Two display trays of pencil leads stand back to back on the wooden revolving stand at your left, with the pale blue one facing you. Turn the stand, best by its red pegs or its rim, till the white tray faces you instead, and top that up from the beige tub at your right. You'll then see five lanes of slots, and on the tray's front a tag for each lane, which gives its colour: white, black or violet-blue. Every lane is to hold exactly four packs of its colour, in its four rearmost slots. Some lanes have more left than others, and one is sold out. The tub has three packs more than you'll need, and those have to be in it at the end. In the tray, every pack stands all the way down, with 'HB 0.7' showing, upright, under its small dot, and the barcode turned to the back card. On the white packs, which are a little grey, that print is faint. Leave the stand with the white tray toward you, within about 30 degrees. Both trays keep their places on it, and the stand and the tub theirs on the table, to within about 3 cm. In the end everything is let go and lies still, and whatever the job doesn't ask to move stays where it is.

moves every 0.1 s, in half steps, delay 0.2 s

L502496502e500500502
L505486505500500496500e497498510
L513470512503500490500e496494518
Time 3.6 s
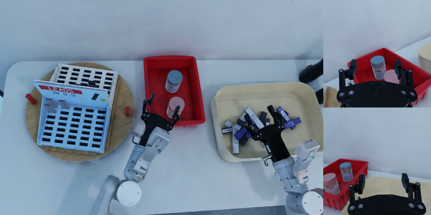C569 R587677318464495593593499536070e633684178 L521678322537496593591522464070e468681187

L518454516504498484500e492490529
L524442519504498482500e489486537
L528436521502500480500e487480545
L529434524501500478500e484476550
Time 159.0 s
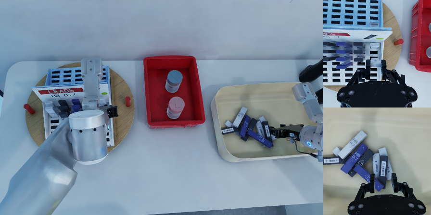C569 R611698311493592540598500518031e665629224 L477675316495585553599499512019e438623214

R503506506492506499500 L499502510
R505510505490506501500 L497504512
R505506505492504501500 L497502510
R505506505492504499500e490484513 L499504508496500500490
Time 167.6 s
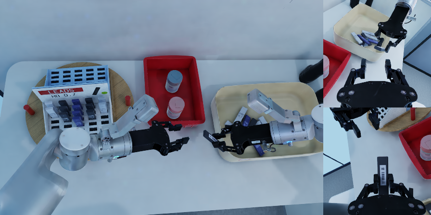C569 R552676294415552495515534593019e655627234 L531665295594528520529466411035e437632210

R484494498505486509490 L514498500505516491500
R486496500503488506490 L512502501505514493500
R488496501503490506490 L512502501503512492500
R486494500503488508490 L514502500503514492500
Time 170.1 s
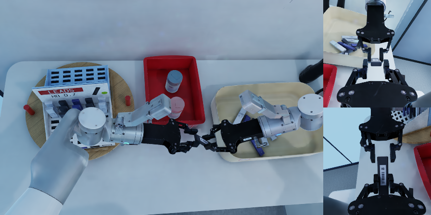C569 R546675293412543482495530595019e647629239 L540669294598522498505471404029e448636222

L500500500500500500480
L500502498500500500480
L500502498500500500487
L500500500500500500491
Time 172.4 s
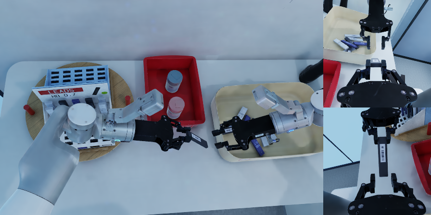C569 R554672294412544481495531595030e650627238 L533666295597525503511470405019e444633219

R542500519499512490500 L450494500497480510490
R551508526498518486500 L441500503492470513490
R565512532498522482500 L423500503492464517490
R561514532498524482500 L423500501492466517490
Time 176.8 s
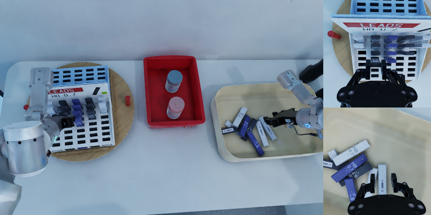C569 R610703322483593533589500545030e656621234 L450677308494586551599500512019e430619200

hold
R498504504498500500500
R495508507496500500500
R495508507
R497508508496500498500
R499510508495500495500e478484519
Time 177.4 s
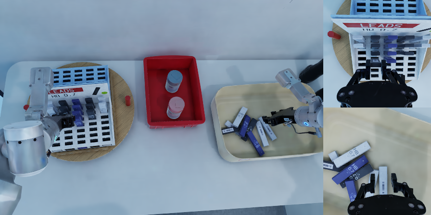C569 R609704324483593531589501545030e655621235 L450677308494586551599500512019e430619200

R497508508e478482517
R497504512498500498500
R497508512496500498500
R499508510
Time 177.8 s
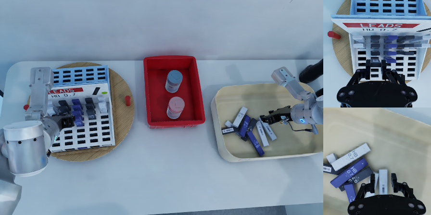C569 R608706325484595529589501545030e651619238 L450677308494586551599500512019e430619200

R497510508496500498500
R497512508e474488517
R497510506496500498500e474484515
R501506508497500496500 Le498488498
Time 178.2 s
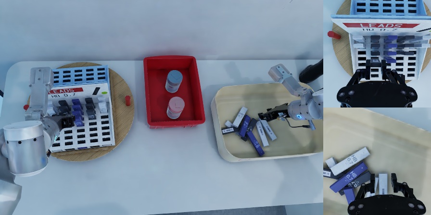C569 R607708327485595526589502545030e647619241 L450677308494586551599500512019e430619200

R499506512496500498500 Le498488498
R497510508 L498496502
R500514504496500498500
R500518502e474498511
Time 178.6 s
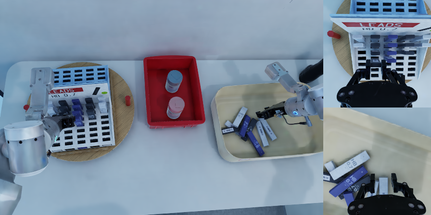C569 R606709329486596524589501545030e642617244 L450677308494586551599500512019e430618200

R500516502e476494511
R502512502498500498500
R502512502
R500512500
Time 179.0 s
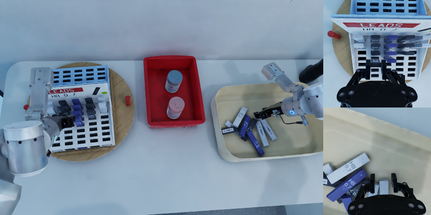C569 R606712329487597522589502545030e639617245 L450677308494586551599500512019e430618200

R502518498
R502518498
R502518496
R500516496 L500506500500498500490
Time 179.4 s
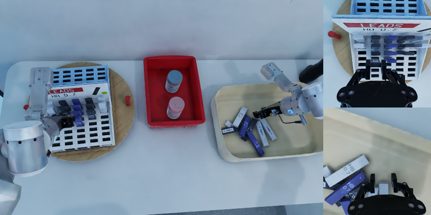C569 R606714330487597522589502545030e637618246 L450677308494586551599500512019e430617200

R502516498 L500512502500494500490
R502514498e489496505 L502512500
R505510491e498490502 L504512498
R509500489 L502512498
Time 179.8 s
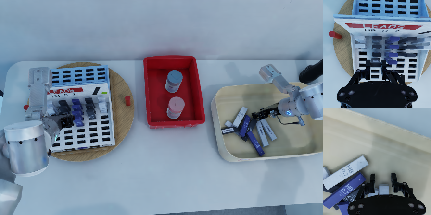C569 R606716329487597522589502545030e637619246 L450678309492586551599500515019e430618200

R509500489 L502512498
R509500489 L502514498
R508500487 L502514500
R507500489 L502514498
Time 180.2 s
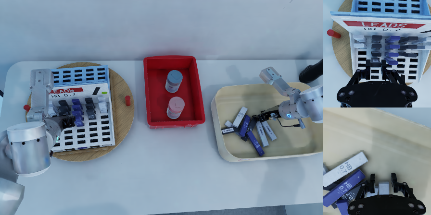C569 R607716327487597522589501545030e639617245 L450680309492586551599500515019e430618200

R505500489 L500516500e500494500
R508500487 L500518500e500494500
R507500489 L498512500
R507500489 L500510500
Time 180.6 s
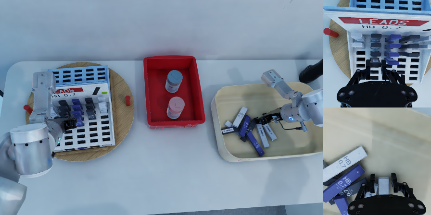C569 R608716325487597522589501545030e641617244 L450683308492586551599500514019e430618200

R508500487 L500512500
R506500487 L500514500
R503500492 L500514500
Re496490503 L500516500
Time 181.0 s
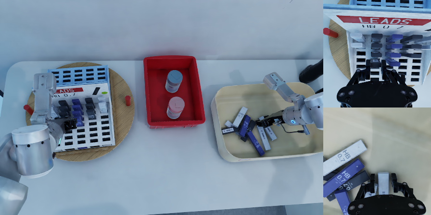C569 R609716323487597522589501545030e643616243 L450684309492586551599500514019e430618200

Re494490503 L500516498
L500516498
R500500500 L500500500
L500500500500500500490
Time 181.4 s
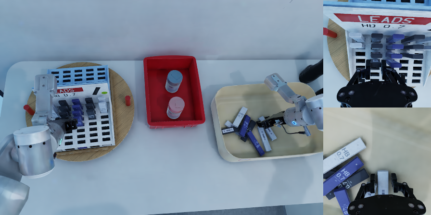C569 R610716323487597522589501545030e644614243 L450686309492585552599500515019e430618201

hold
hold
hold
hold
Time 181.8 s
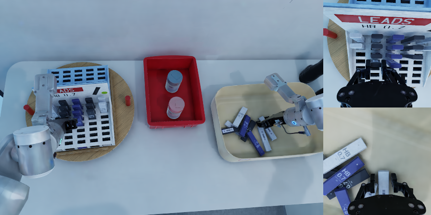C569 R610716323487597522589502545030e643614243 L450685309492585552599500515019e430618201

hold
R502500500500500500479 L500502500500500500514
R502500500500500500479 L500502500500500500508
R502500502500500500486 L500500500500500500505
R500498502500500500492
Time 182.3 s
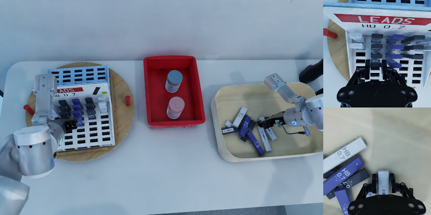C569 R610716323487597522589502545019e643614243 L450686309492585552599500515028e430618201

R500500500500500500492
R500500498500500500492
hold
hold
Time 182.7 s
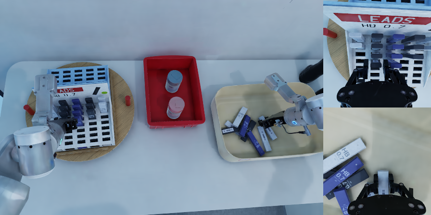C569 R610716323487597522589502545019e643614243 L450686309492585552599500515027e430618200

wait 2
R500470498 L501476490502500500500
R500440496 L504450480504502502500
R490414499501506508490 L510430469517508506500
R480404496500510516490 L515426460529514510500
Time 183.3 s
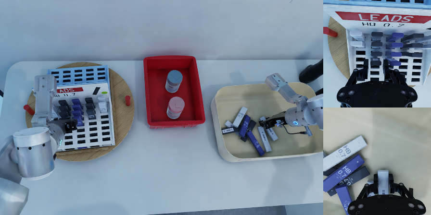C569 R610709322487597521590503544019e646611241 L451680306492583554599501513027e429617195

R472412495500510520490 L519448460527514509509
R468424496499512522490 L522468466523514509509
R465432494497512522490 L528480471519514510506
R480458496498508514490 L515496480509506505500
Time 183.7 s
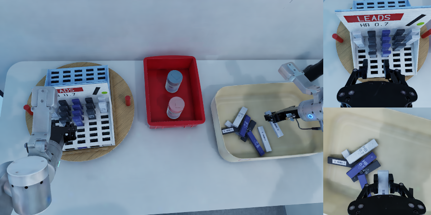C569 R603693320475594522592516536019e651605238 L455669300492571570600507504034e426616184

R471466492500508514490 L528506481511510505500
R452466484498512520490e511484489 L545508479519516512500
R455468489498508518490e507484491 L545514475513514510500
R455480487498508516490 L549516476513516510500
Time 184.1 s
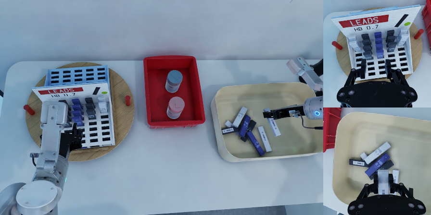C569 R597686319466591523591527530019e653604236 L460668298493562578599513498035e425616179

R442488481498512518490 L557514477519520512500
R458494483499506512490 L543520477509514507500
R456496483499504512490 L543522477509514507500
R442498481498510516490 L553512478519518512500
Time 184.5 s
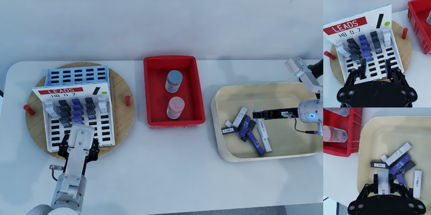C569 R587683316458587524590537524019e654603235 L470670294499554584597520489035e425617176

R431502473498510518490e512536497 L564522469518520514500
R433506472498508518490e514546498 L562524471518518514500
R433506472496508520490 L562524473517520512500
R437506472494508517490 L562524473517520512500
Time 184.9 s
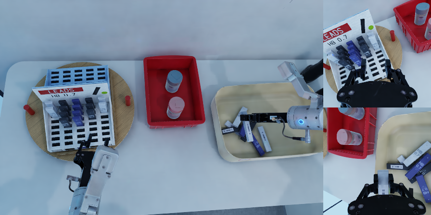C569 R575682313449582528586547518019e656608234 L480671291504539592592534481035e425618176

R439506474496508518490 L555522474515518512500
R439510472496508520490 L557522475515518510500
R443508473496508518490e498564496 L553518478517516510500
R445506475496508516490e495560495 L551522478515516512500
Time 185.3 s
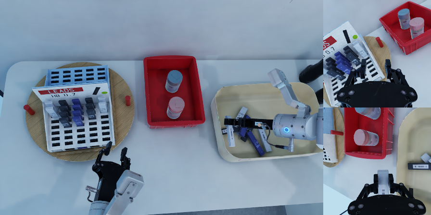C569 R562681309441575530580559511019e657621233 L493673286515525596585546475035e426621180

R445508475496506516490 L549520480515518512500
R447508475496506514490 L547518481517518512500
R450506480496508516490 L540518483518518514500
R450504478496508518490e489556493 L540518483518520514500
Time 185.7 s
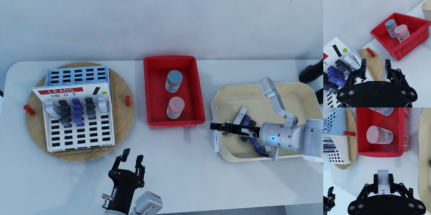C569 R553682306436570533575566506019e656629232 L501674283524514596578556472035e426624184

R454504478496508518490e490564487 L536516484518520514500
R454508478496508520490 L536516484520520515500
R458508481496510520490 L534514486522520515500
R462506481496510520490 L532516488522522515500
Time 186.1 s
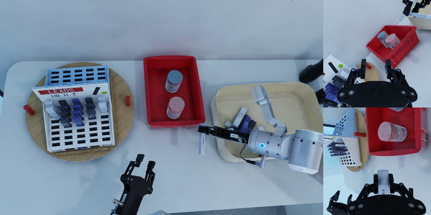C569 R544681303430562536566575500019e655638231 L510676280538503593567569471035e428627188

R464504482496508520490e487564476 L527514489522522517500
R466504484496508520490e483574472 L526512489522520517500
R466508482493510521490 L525510491522518515500
R470508482496510520490 L523510491521518513500
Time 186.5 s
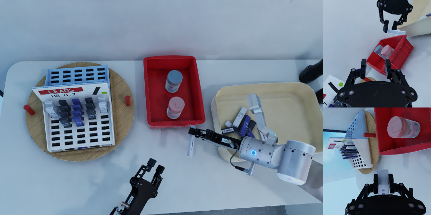C569 R537680301425552541555583494019e653646228 L516677277552492585554580475035e429630192

R481506488499504510490 L513508495511512507500
R483504490497504508490e483544478 L510508497509510507500
R483500492499506510490e479552473 L515504496513512510500
R482506486497504512490 L510504497509508507500
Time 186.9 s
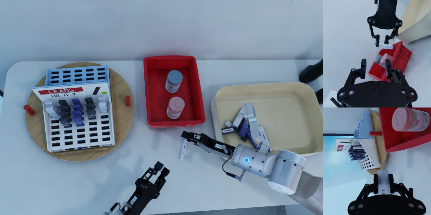C569 R533680300423545545546588490019e651654224 L520678275562486577545587479035e430631195

R485506490497504510490 L510504497509508507500
R485502494499504510490 L513504495511510507500
R487502492499502508490e480536479 L508502497507506505500
R489504493497502506490e479540475 L508502497507506505500
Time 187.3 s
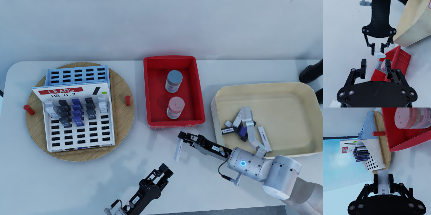C569 R531681299422541547540591488019e648661221 L522679275567484572539590483035e431632197

R485502492497504510490 L510502497509508507500
R489502493497502506490 L506504501505506505500
R495504495
hold
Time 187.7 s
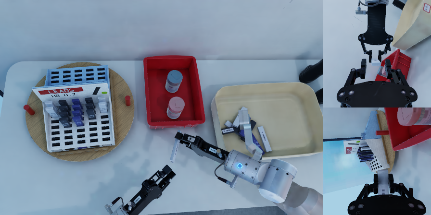C569 R529681298421538548536592486019e645664218 L524679274571483569536592485035e431632198

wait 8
L503500510500498500494
L504502521500498500494
L503502525502498500495
L500500516
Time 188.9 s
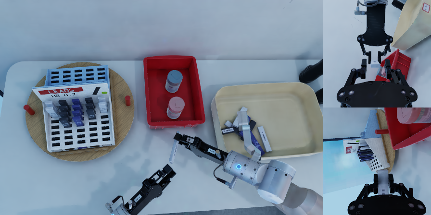C569 R529681298421538548536592486019e645665218 L524680276571484569536592485030e432633199

L501498512
L500498514
L502500516
L502500516500498500500
